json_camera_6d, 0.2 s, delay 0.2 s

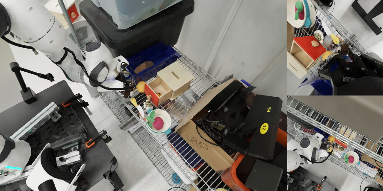R -99 -30 957, 29 49 82, -95 3 32, 38. Camera 855, 0 -51 -86
{"arm": {"position": [-0.099, -0.030, 0.957], "rotation": [-0.134, 0.873, -0.468, -0.946, 0.028, 0.322], "gripper": 0.038}}

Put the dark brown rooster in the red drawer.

{"arm": {"position": [-0.098, -0.028, 0.966], "rotation": [-0.150, 0.879, -0.453, -0.949, 0.001, 0.316], "gripper": 0.039}}
